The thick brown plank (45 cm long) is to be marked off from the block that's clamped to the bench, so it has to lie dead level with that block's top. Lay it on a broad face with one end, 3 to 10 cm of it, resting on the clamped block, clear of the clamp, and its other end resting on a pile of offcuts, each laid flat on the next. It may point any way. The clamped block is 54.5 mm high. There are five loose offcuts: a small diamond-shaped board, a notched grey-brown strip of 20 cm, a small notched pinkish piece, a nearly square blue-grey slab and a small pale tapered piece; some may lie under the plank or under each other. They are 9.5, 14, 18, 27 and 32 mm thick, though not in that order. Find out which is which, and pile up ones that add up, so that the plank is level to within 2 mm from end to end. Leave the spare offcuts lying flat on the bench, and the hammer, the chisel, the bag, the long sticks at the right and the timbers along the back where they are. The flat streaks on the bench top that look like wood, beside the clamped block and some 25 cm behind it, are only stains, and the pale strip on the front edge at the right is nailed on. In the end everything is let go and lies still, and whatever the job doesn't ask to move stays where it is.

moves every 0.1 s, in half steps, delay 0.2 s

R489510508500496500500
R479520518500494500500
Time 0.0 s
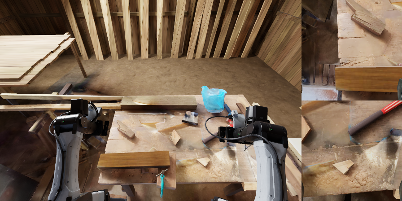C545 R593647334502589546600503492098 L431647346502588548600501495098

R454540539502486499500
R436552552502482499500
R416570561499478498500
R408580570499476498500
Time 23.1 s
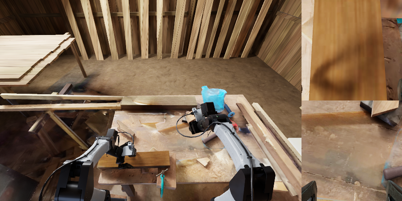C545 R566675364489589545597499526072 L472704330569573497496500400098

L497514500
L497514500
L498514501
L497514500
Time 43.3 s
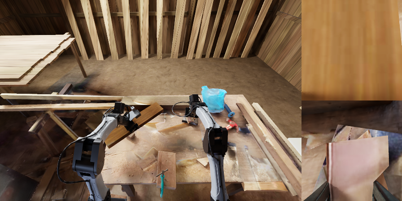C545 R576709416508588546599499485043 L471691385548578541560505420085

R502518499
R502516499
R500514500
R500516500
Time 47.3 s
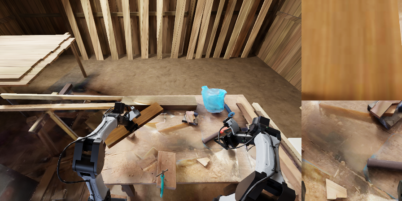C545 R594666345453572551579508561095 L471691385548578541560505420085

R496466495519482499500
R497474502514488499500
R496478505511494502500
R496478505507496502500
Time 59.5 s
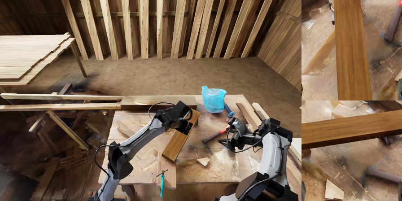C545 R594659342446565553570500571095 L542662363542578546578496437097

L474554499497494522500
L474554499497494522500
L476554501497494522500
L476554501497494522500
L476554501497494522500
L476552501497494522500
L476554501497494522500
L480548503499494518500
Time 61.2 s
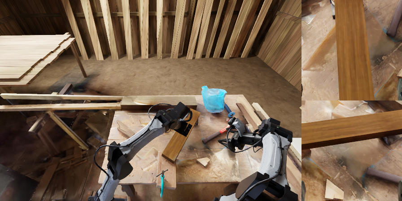C545 R594659342446565553570500571095 L540665362538581545578498438097

L494520502499498508500
L496518501499498506500
L498514501
L498514501
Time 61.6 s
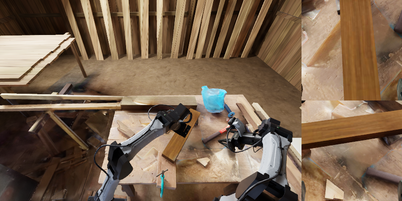C545 R594659342446565553570500571095 L539667362534582546579501439097

L500512503
L500512503
L501510502
L500510503
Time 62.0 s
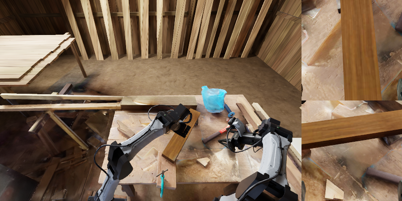C545 R594659342446565553570500571095 L538667362534582546579502439097

L501510502
L501510502
L501510502
L500510503
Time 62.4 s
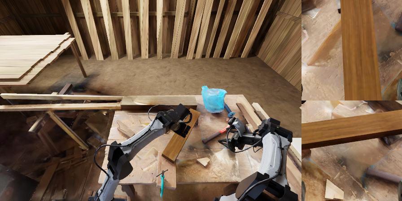C545 R594659342446565553570500571095 L538667362534582546579502439097

L500510503
L501510502
L501510502
L501510502
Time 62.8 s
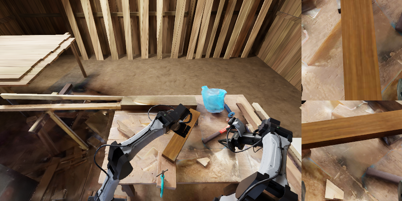C545 R594659342446565553570500571095 L538667362534582546579502439097

L501510502
L501510502
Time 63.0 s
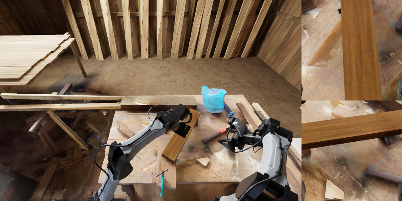C545 R594659342446565553570500571095 L538667362534582546579502439097

done
